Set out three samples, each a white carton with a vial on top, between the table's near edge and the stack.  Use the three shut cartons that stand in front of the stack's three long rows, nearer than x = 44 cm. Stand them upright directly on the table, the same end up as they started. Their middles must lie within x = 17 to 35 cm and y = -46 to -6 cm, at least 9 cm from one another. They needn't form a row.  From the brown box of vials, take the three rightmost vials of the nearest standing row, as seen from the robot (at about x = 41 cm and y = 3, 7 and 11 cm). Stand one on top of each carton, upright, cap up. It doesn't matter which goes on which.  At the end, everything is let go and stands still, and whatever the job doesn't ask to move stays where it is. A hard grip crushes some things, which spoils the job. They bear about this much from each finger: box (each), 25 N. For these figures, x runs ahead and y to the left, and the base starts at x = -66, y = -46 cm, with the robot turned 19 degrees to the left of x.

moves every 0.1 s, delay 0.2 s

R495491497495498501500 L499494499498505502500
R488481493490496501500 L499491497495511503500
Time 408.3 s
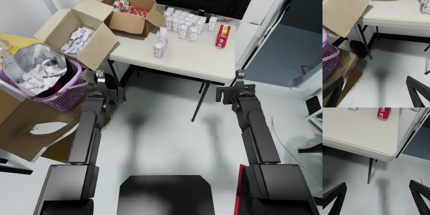C561 R578629349510553584599484498099e583605231 L442630349493555583599513500099e432605232

R485463494490493501500 L494481498495515505500
R483455496490492501500 L492475498495517506500
R483452497490492500500 L494472500495518506500
R481454496489492501500 L494469503496518506500
R480457495489492500500 L494470503496518506500
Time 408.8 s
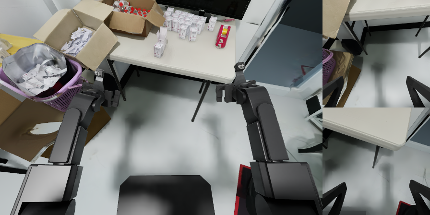C561 R572621342501575566599490510099e585604236 L442626345511566575594517472099e421601234

R480458495488491500500 L494472502496518506500
R476462495487491501500 L495473501496518506500
R476464496487492501500 L494474501495518507500
R477469494490493497500 L493476501494518507500
R483474491491495491500e572406568 L492477501494517506500
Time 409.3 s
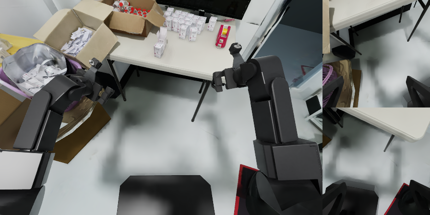C561 R558605338485590541597506523099e593593253 L442616343528575560578519440099e406590242

R469478489493497494500e530424563 L490480500494516506500
R462480490497498495500 L490482500493517507500
R461485490498499497500 L490481500493517507500
R460489490497500498500e480459546 L489480502493516507500
R456489493497499498500e472461547 L489481500493516507500
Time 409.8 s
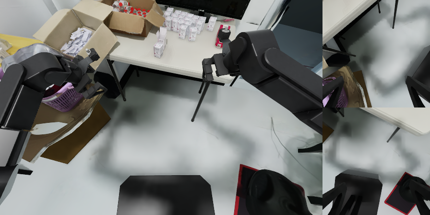C561 R548596335493595530598501518099e612562280 L442606341538584540551517416099e395578253

R455487495498498498500 L489482501493516506500
R470493495 L490489502496508504500e485467517
R475497494499499499500 L490490503497506504500e486466515
R478497495498501499500e479481520 L489492497495510507500
R474492498499499499500e475478522 L492486502496509504500
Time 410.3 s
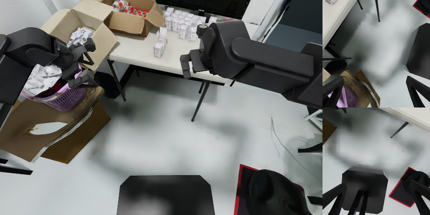C561 R533593332496597525599501514099e601549296 L440599339539589522528511405099e390564264

R479492501 L493489504498505502500
R486498499499499499500 L491492500497506504500e492468513
R489500498 L492489499496509504500e492461516
R487497499500500500500e487484511 L488486501497509506500
R489496499e488481511 L491489503497505503500
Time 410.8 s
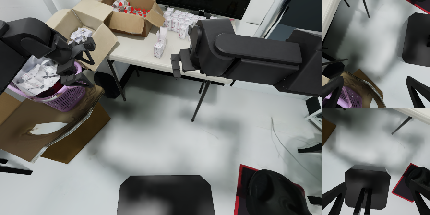C561 R526591331497597523599500513099e595543302 L440595338537592509510506401099e387552270

R493493501502498499500 L494493500496505503500
R494497499 L493491502497506503500e499470513
R495500497 L494489503498506503500e499467514
R495500497e495489505 L488491503499504505500
R494500497e495489505 L491495502
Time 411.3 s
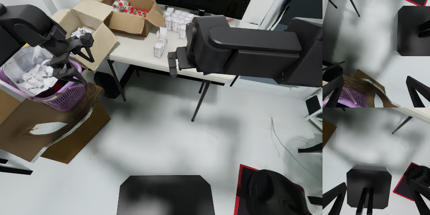C561 R524590332497597523599500511099e592538304 L439591337534594499497500400099e387541276

R496495501503497499500 L494498502
R495498499 L496497502
R497500497 L496496502
R498501498 L497496502
R498500499 L496496502
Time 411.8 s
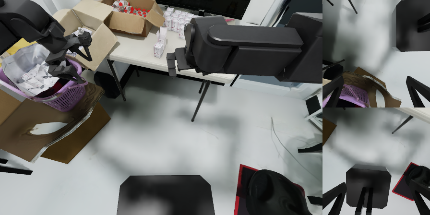C561 R523590331497597523599500513099e591536305 L438590337533594498495499400099e387537278

L497498501
L498499500
hold
hold
B505501499
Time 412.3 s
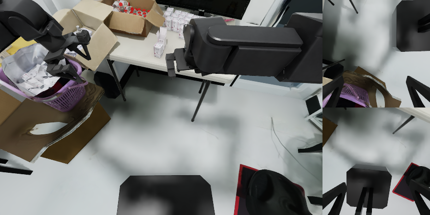C561 R523590331497597523599500513099e591536306 L437590338533595499496500400099e387537278

B510503497
B515504495
B518505495
B520506494
B520506493
B520506493
B519506493
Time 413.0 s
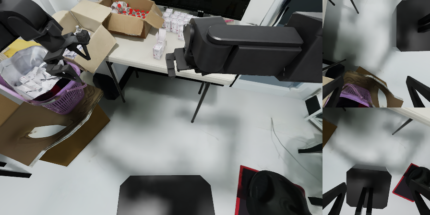C561 R524594331497597523599500513099e593539305 L438593338533595499497500400099e388540277

B519506494
B519506494
B519506494
B520506494
B520506493
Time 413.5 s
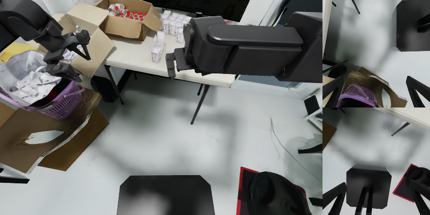C560 R523588334497597523599500513099e592533309 L438587341533595499496500400099e387534280

B520506493
B520506493
B519506494
B519507494
B519507494
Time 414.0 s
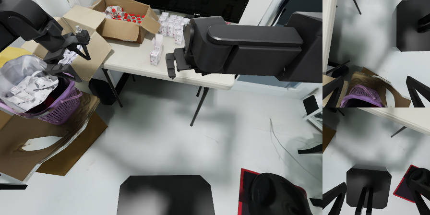C560 R520591332497597523599500514099e589536307 L434590338533595499497500400099e384537278

B519507494
B520506493
B520506493
B520506493
B520506493
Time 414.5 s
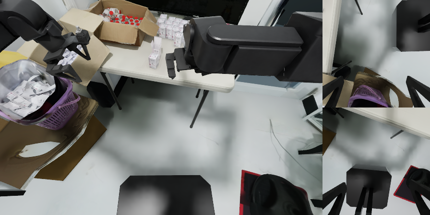C560 R522591334497597523599500513099e590537308 L436591341533595498496500400099e385538281

B519506494
B519506494
B519506494
B519506494
B520506494
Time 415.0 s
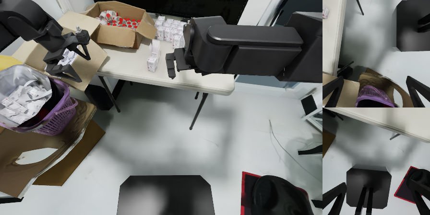C560 R522590329497597523599500514099e591536304 L437590336533595499497500400099e387536275

B520506493
B520506493
B520507493
B519507494
B519507494
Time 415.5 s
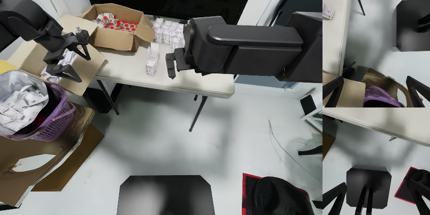C561 R522594333497597523599500513099e591539307 L437593339533595499496500400099e386540279

B519506494
B519506494
B520506494
B520506493
B520506493
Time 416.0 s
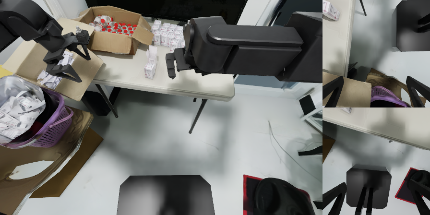C561 R522589332497597523599500514099e590535307 L436588338533595499497500400099e386535278

B520506493
B519506494
B519506494
B519507494
B519507494
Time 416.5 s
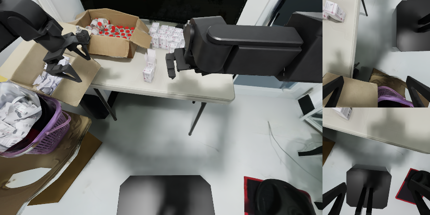C560 R525592329497597523599500513099e593538303 L439592336533595499497500400099e389539275

B519507493
B520506493
B520506493
B520506494
B520506494
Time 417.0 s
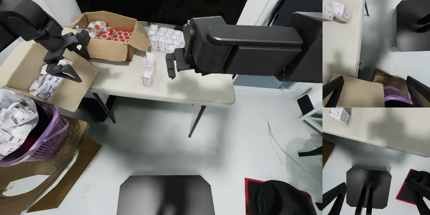C560 R521589336497597523599500513099e590535311 L435589343533595499496500400099e385536282

B519506494
B519506494
B519506493
B519506493
B519506493
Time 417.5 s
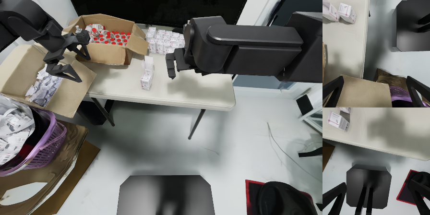C560 R522591335497597523599500514099e591537309 L436591341533595499497500400099e387538280

B520506494
B520507494
B520507494
B520507493
B519506493
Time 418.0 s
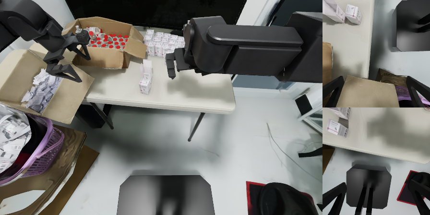C559 R523590335497597523599500514099e592536310 L437590341533595499497500400099e387537281

B519506494
B519506494
B519506494
B519506494
B519506493
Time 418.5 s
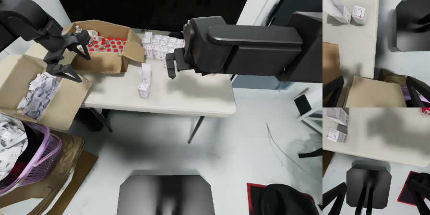C560 R519589334497597523599500514099e587535309 L433589341533595499497500400099e383536280

B519506493
B520507493
B520507493
B520507494
B520506494
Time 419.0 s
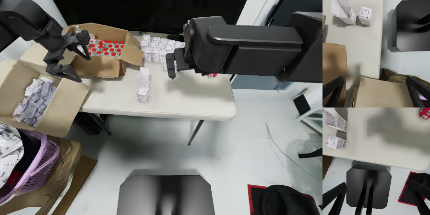C560 R520592336497597523599500513099e589538310 L434592343533595499496500400099e384539282

B519506494
B519506494
B519506494
B519506493
B519506493
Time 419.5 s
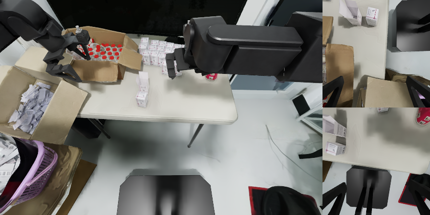C560 R522590333497597523599500513099e590536307 L436590339533595498496500400099e385537279

B519506493
B519507494
B519507494
B520507494
B520506494
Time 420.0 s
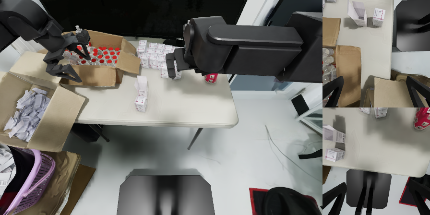C561 R522588333496597523599500514099e591534308 L436588339533595499497500400099e387535278

B520506494
B519506493
B519506493
B519506493
B519506494
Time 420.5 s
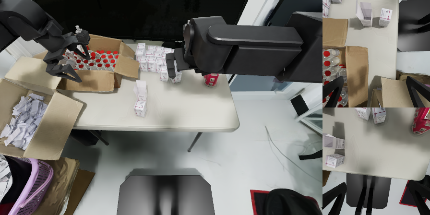C560 R518591335497597523599500513099e586537309 L432591342533595498496500400099e381538282

B519506494
B519506494
B519507494
B520507493
B520507493
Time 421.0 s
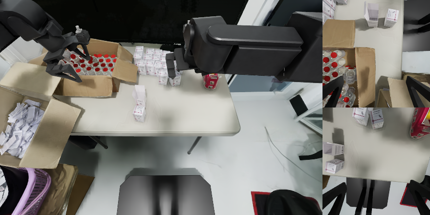C560 R523590332497597523599500514099e591536306 L437590338533595499497500400099e387537278

B520506493
B520506494
B519506494
B519506494
B519506494
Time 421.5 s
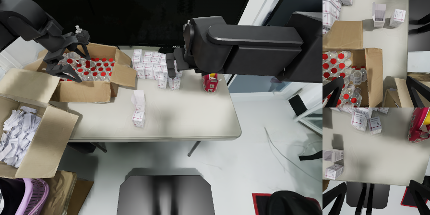C561 R523590332497597523599500513099e591536306 L437590339533595498496500400099e387537279

B519506493
B519506493
B519506493
B520506494
B520506494
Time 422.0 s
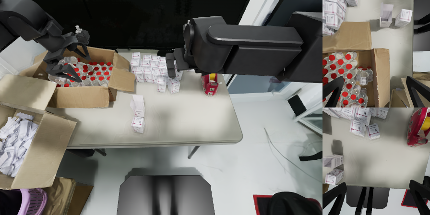C560 R521589331496597523599500515099e589535306 L435589336533595499498500400099e385536275

B520505494
B520505494
B519505494
B519505493
B515503495
